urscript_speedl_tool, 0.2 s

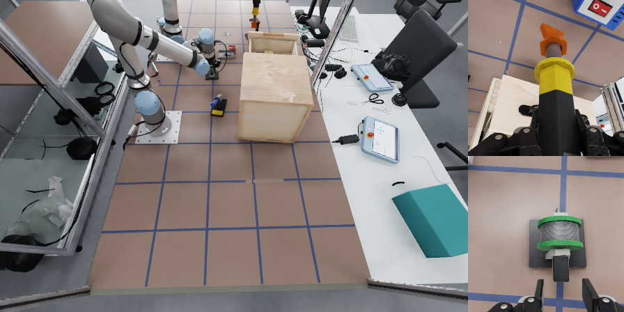R -140 885 1153, -2 93 37, 100 -2 9, 42. L 152 619 1441, 21 81 -55, 93 1 38, 35. Camera 996, 1 88 48, 100 -2 0

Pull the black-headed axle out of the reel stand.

speedl(in_tool([0.000, 0.000, 0.000, 0.00, 0.00, 0.00]), a=5) # right
rq_move(133) # right
speedl(in_tool([0.274, 0.031, -0.013, 0.00, 0.00, 0.00]), a=5) # left
rq_move(254) # left
